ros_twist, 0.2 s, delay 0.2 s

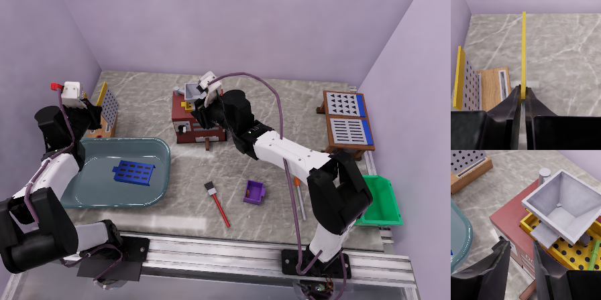R 392 85 219, 59 78 -21, 80 -61 -1, 25. L 390 408 198, 98 0 -18, 0 -100 1, 4. Camera -104 -37 849, 49 3 -87, 7 -100 1

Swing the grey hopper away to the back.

right_twist: {linear: {x: 0.000, y: 0.000, z: 0.000}, angular: {x: 0.00, y: 0.00, z: 0.00}}
right_gripper: {position: 0.026}
left_twist: {linear: {x: 0.008, y: 0.018, z: -0.024}, angular: {x: -0.02, y: -0.04, z: 0.07}}
left_gripper: {position: 0.000}
